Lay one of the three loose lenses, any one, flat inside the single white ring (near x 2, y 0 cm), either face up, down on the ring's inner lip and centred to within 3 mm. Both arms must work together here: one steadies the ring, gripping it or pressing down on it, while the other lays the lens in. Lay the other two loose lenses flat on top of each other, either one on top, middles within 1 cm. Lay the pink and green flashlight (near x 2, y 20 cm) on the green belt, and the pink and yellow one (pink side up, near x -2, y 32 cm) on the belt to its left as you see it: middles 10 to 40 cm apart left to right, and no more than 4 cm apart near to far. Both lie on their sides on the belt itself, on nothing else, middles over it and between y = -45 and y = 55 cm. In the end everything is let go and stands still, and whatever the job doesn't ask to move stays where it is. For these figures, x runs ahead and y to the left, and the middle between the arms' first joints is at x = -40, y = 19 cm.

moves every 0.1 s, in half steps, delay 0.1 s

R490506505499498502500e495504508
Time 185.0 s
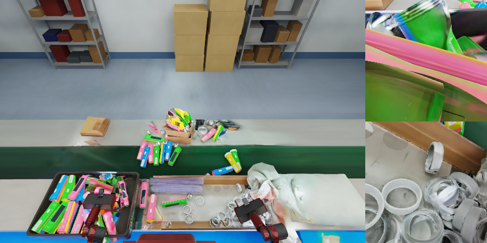C546 R591789362499562579589464529092e620793252 L379786382500535594600502499092e376798244

R458522513492492505500e479512532
R414538526486480507500e462522563 L500504500
R370544540479468510500e442526594
R330542542476458511500e426522621
R297530538478446508500e417512639
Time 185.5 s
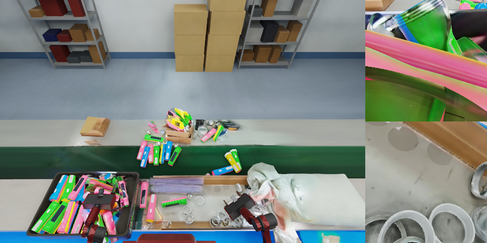C546 R565799369478571567581475553092e610795269 L379786382500535594600502499092e376798244

R278514526480436501500e410498651
R278498512481430493500e405478662
R291486496485428486500e403460661
R318478483490430479500e409444648
R353476474493434474500e414434633
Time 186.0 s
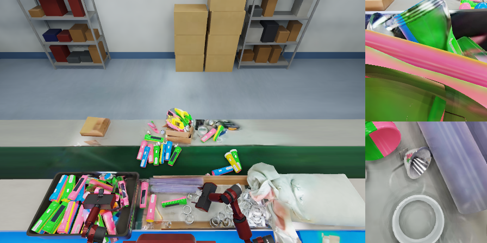C546 R515800371454582535538483591092e590792302 L379786382500535594600502499092e376798244

R389476473497440472500e425430613
R421480478498452473500e436434587
R450486485501466477500e452446564
R475490491503480485500e472466536
R492496497502494494500e489486514
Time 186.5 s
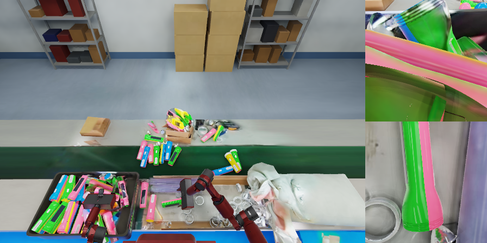C546 R491796365463592513490482598092e574777326 L379786382500535594600502499092e376798244

hold
hold
hold
hold
R500512500491498499490
R499524502482496498490
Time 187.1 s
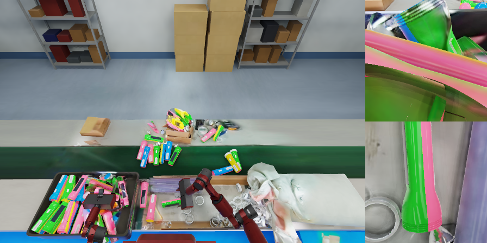C546 R492797365464593511489484598086e573776328 L379786382500535594600502499092e376798244

R501522503485496497480
R501520503485496497480
R501524503482496498480
R499522502484496499485
R494522501491498499494e484504492
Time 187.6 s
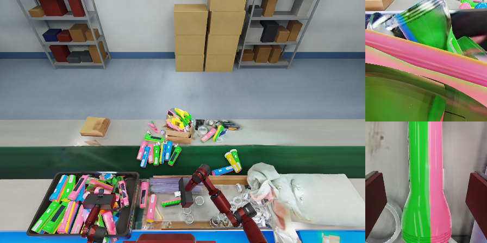C546 R492803365466594497485498599055e572774329 L379786382500535594600502499092e376798244

R491524499e484510485
R489526498
R489526498
R489526498
R489526498
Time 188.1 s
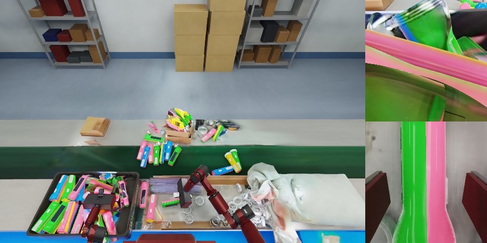C546 R490809366466594494485501599052e569776327 L379786382500535594600502499092e376798244

R492528497
R495516497
R498504499500500500490
R500500500500500500490
R500500500500500500480
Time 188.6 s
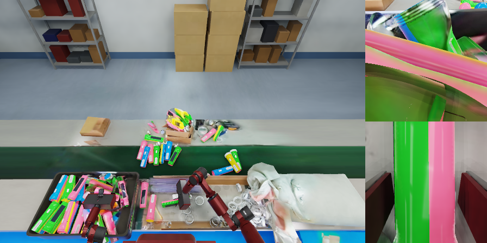C546 R488813365466594494485501599043e569777326 L379786382500535594600502499092e376798244

R500500500500500500480
R500500500500500500480
R500500500500500500480
R500500500500500500490
R500500500500500500490
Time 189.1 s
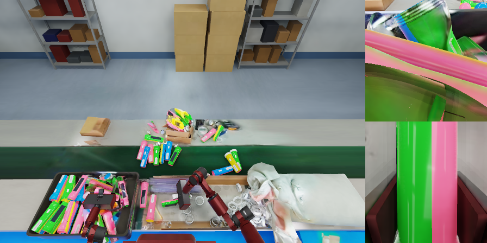C546 R488813365466594494485501599031e569777326 L379786382500535594600502499092e376798244

R500488500500500500490
R500476500
R500472500
R499470502
R500480500
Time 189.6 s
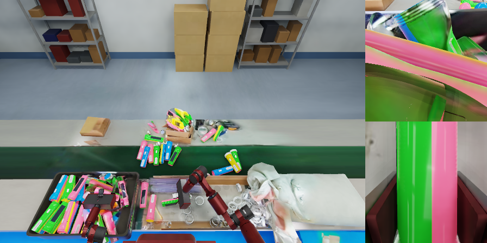C546 R488809365466594494485501599031e568776327 L379786382500535594600502499092e376798244

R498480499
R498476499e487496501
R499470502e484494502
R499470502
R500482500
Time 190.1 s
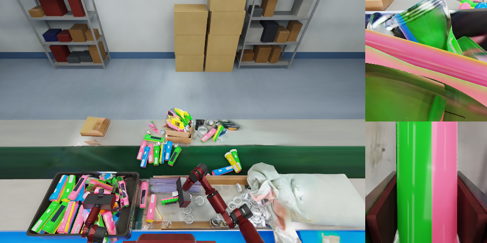C546 R488802365466594494485501599031e566774328 L379786382500535594600502499092e376798244

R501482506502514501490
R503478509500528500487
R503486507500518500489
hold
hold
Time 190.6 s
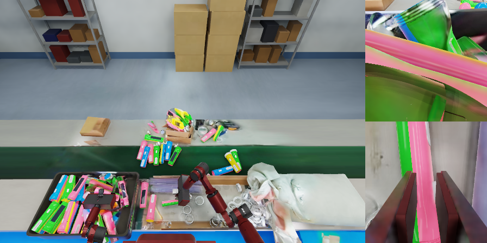C546 R489798367465594498497501600013e565773328 L379786382500535594600502499092e376798244

hold
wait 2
R500500500500500500540
R500500500500500500540
R500500500500500500534
R500500500500500500516
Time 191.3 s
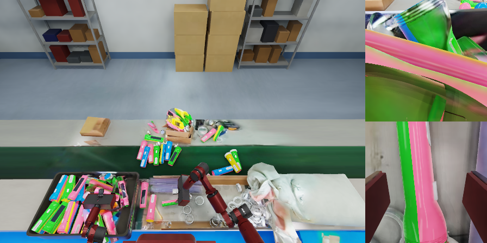C546 R489798367465594498497501600064e565774328 L379786382500535594600502499092e376798244

R500500500500500500505
hold
hold
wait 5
R505510496500492500490
R510520492500484500490
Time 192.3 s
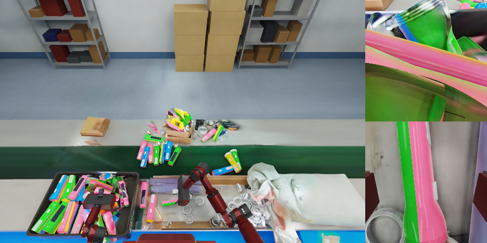C546 R489799366465594498496501600065e565774328 L379786382500535594600502499092e376798244

R514526493500482500489
R514526493502482501492
R508514495502490501500
R498516499
R493522500
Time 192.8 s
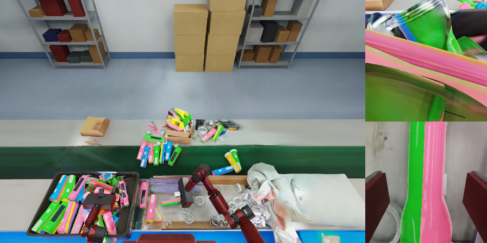C546 R491804365465594495483499599053e568776327 L379786382500535594600502499092e376798244

R491526499
R489528498
R489528498
R491526496
R492526497
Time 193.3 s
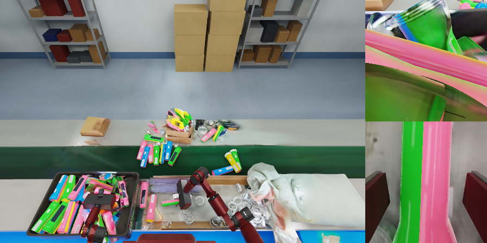C546 R489810364465594495483499599053e568777325 L379786382500535594600502499092e376798244

R496516500
R498506499498500499490
R500500500500500500490
R500500500500500500480
R500500500500500500480
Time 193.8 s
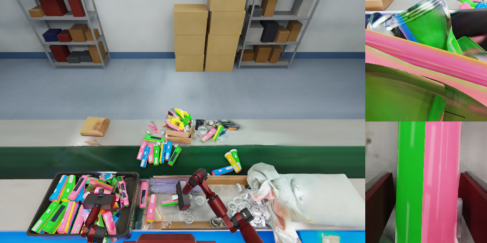C546 R488813364465594494483500599033e568778324 L379786382500535594600502499092e376798244

R500500500500500500480
R499500502500500500481
R500500500500500500490
R500500500500500500490
R500488500500500500490
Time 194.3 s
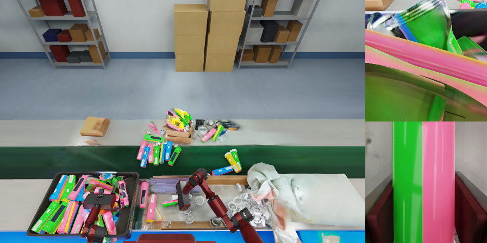C546 R488813364465594494483500599030e567778324 L379786382500535594600502499092e376798244

R500476500
R500472500
R499470502
R499480502
R500480500
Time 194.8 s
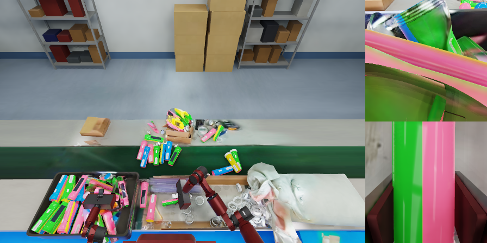C546 R488808364466594494483500599030e567776325 L379786382500535594600502499092e376798244

R498476499e486494503
R497472501e483492504
R498470499
R500480500
R501484506500514500490
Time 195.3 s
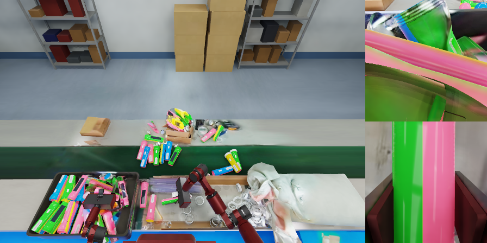C546 R488802364466594494483500599030e564775327 L379786382500535594600502499092e376798244

R505480510500528500490
R503486507500516500490
hold
hold
hold
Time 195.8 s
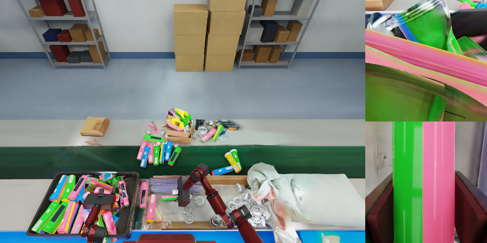C546 R488799365465594498495500600030e563774327 L379786382500535594600502499092e376798244

hold
R502498516502504501490e498496503
R506492556503512502490e495488511
R517488606503524502490e490474522
R534484646504532505490e488464530
R550486666504534505490e486456536
R562494666503536502490e487448539
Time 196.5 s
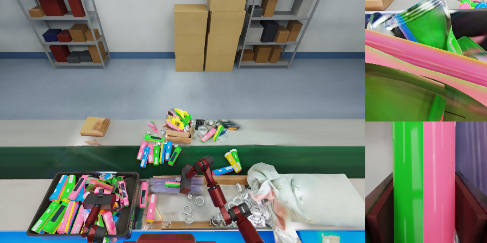C546 R496796395463593509517497599030e561767333 L379786382500535594600502499092e376798244

R569502652502534501490e487442542
R568514627498526499490e488440540
R559522597495518497490e488440537
R543524570494512498490e489444531
R527522546494506498490e491452525
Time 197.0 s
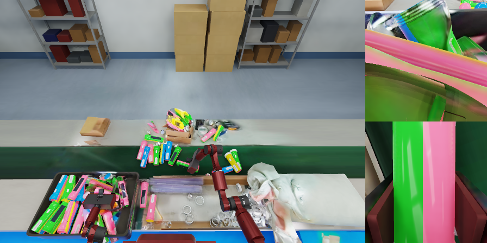C546 R511800424467593515537498593030e559755341 L379786382500535594600502499092e376798244

R514518526e494464517
R504510512e496480509
R501504503e500492504
hold
hold
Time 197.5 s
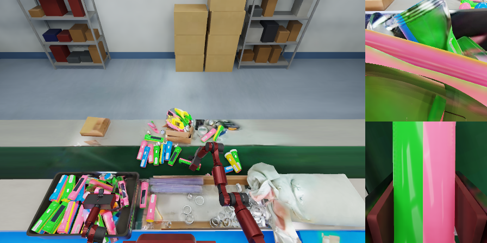C546 R514803429468594514539500592030e557748344 L379786382500535594600502499092e376798244

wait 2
R500512500
R500524500498498499490
R500528500
R500528500
R501524503
R500526500
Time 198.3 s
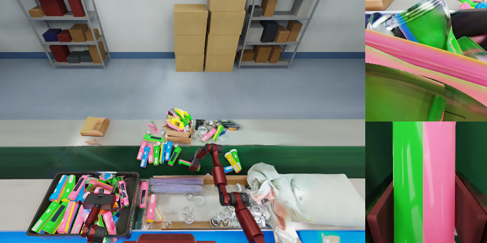C546 R513809429468594513538500593030e558748344 L379786382500535594600502499092e376798244

R500526500
R500528500
R500528500
R500526500
R502520501
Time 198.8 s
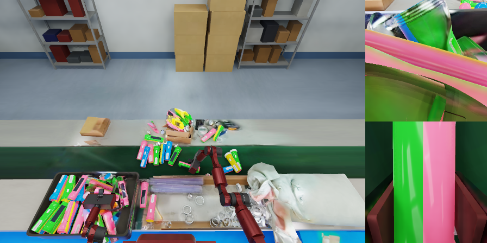C546 R513815430468594513538500593030e558749344 L379786382500535594600502499092e376798244

R500514500
R500510500
R500508500
R500504500501500498516
R501502498501500498516
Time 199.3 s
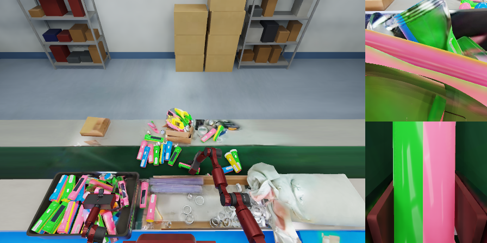C546 R513819429468594513538500593035e559749344 L379786382500535594600502499092e376798244

R501502498500500500506
hold
hold
hold
R500488500
R500476500
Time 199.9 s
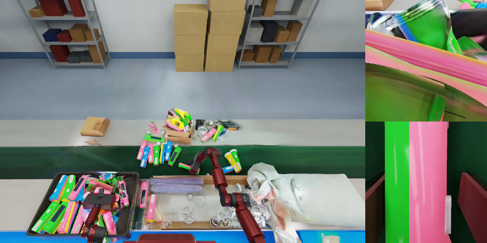C546 R513819429468594513538500593046e559749344 L379786382500535594600502499092e376798244

R500472500
R500472500e487492499
R499480502e487492499
R497480501
R500476500
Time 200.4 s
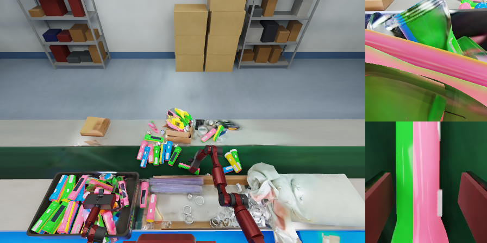C546 R513812429468594513538500593046e557748344 L379786382500535594600502499092e376798244

R500472500
R500470500
R500482500
R503490499498506496512
R505490496494512494512
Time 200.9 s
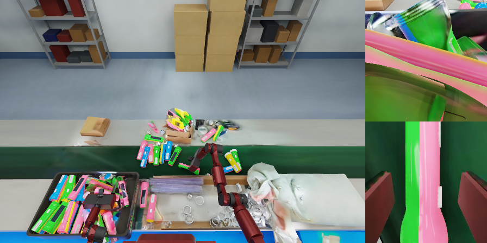C546 R514807429469594513539500592050e556747344 L379786382500535594600502499092e376798244

R502492497498508496500
R500496500
hold
hold
hold
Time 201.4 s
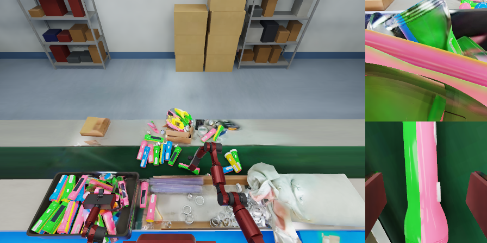C546 R514805429472595513543500590058e555746344 L379786382500535594600502499092e379799246

L503498502e510502507
L513492509498496499500e540508523
L529480518497490498500e579514551
L544464528495486497500e613512575
L556448531493486493500e640502597
L569430530493486488500e657484611
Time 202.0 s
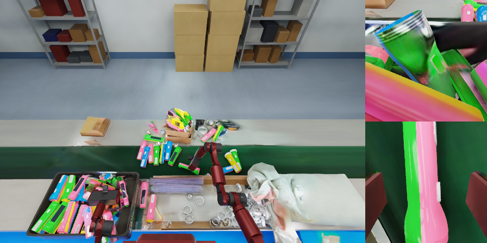C546 R514805429472595513543500590058e555746344 L387780386492540591600500508092e399798259

L577416524493486486500e666462615
L582404513492488483500e665440613
L582398503492492478500e653420606
L578400493494496477500e635410590
L568412487494500480500e609412570
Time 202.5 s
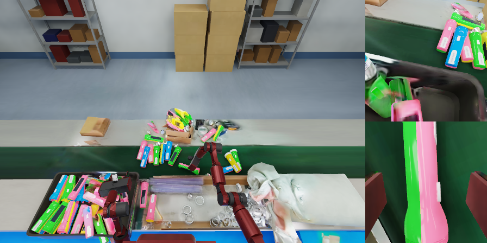C546 R514805429472595513543500590058e555746344 L405759389491548587598488517092e433788283

L553432484496502483500e580426549
L533458490498500489500e548454526
L512482496e518480512
L503496499
hold
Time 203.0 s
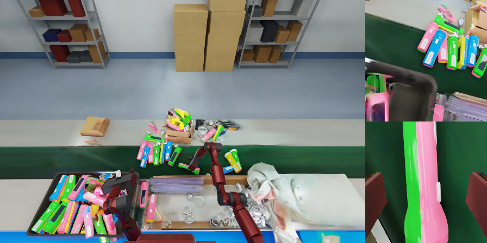C546 R514805429472595513543500590058e555746344 L414747386496551586596478518092e449774293

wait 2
L516514498494504501500e498500499
L555556493476514504500e500502496
L599606476452522505500e502502489
L621644445434528507500e504502486
L621660412423530512500e503504481
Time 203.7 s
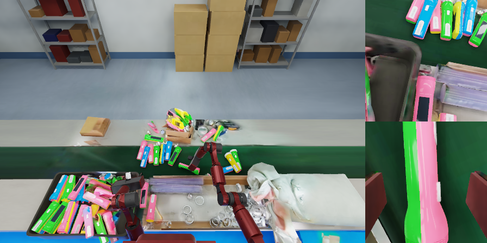C546 R514805429472595513543500590058e555746344 L429763382503571571598485511092e450775292

L604654386421528516500e504504479
L579628375425524516500e505504482
L551590388440518516500e504502486
L525550428462510511500e501502491
L507518471486504503500e500500496
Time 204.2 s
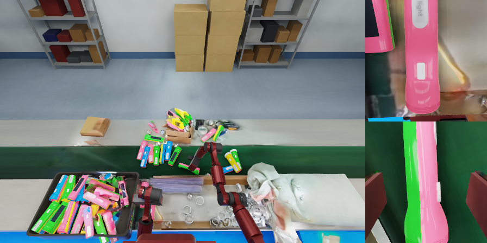C546 R514805429472595513543500590058e555746344 L451795355501599515600500494092e451776288

L502504494
hold
hold
hold
L495510497500498500490
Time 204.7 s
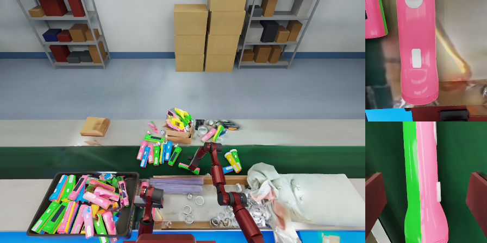C546 R514805429472595513543500590058e555746344 L451797353501599511600500494092e450776286

L491520492499498502490
L491524487499498502480
L491524487500498500480
L489526488500496500487e476522485
L494528494500498500493e476522489
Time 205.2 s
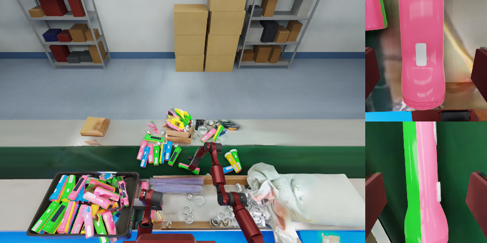C546 R514805429472595513543500590058e555746344 L449803350500599511600500496062e448779283

L497528501
L499528502
L499530502
L501530503
L501528503
